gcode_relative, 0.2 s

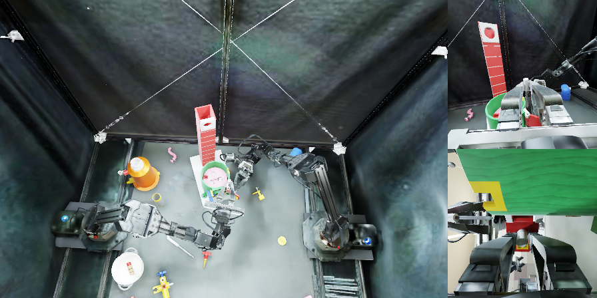R 152 -67 123, -87 50 2, -2 1 -100, 12. L 142 -38 229, 95 -18 25, -18 -98 0, 10. Camera -207 7 1226, 44 -2 -90, 4 -100 4

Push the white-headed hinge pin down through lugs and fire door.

T1 G91 G1 X0.0 Y0.0 Z0.0 A0.0 B0.0 C0.0 S0.0
T2 G91 G1 X-0.9 Y0.1 Z-8.3 A0.7 B1.4 C0.1 S0.0
